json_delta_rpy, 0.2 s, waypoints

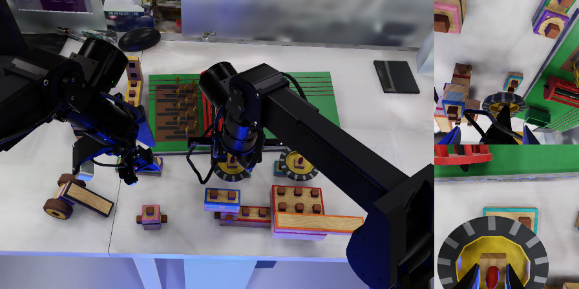R 388 -27 87, 19 3 -98, 9 -100 -1, 19. L 339 112 156, 15 -48 -87, 95 30 -1, 46. Camera -10 8 700, 57 0 -82, 7 -100 5

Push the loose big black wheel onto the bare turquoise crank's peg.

{"right": {"position": {"x": 1.7, "y": 2.4, "z": -3.7}, "rotation": {"roll": -0.5, "pitch": -1.1, "yaw": -0.5}, "grip": 0.00}, "left": {"position": {"x": 0.2, "y": -0.1, "z": 0.1}, "grip": 0.53}}
